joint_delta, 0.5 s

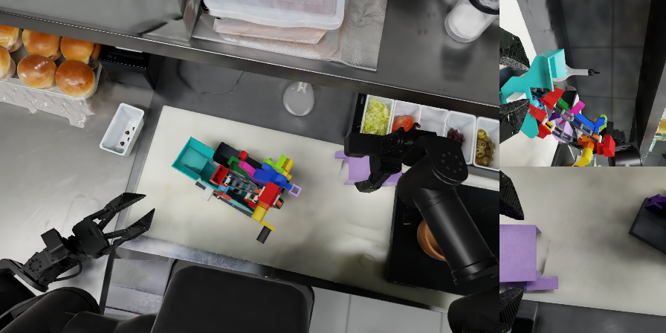R joints -43 -43 56 -84 14 18 74, 462 -223 62, -5 26 -97, 98 17 0, 81. L joints 63 55 0 -104 34 -49 -18, 234 251 180, 74 -66 -14, -66 -75 4, 37. Camera 153 -9 1110, 23 6 -97, 23 -97 0

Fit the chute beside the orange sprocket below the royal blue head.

R507505502513501484486471 L500500500500500500500501
